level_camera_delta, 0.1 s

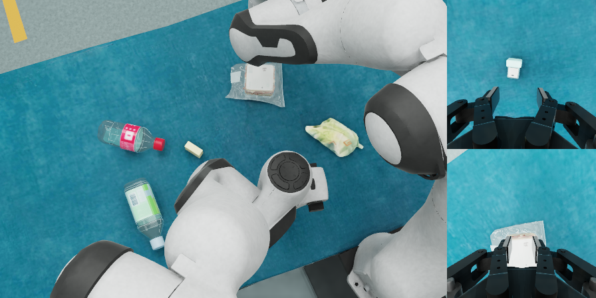R 82 1076 573, 0 100 1, 99 1 -15, 30. L 98 1128 214, 1 100 4, 12 4 -99, 52. Camera 1191, -1 96 29, 100 1 0

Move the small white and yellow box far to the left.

R500500500500500500501 L529515513496508501499
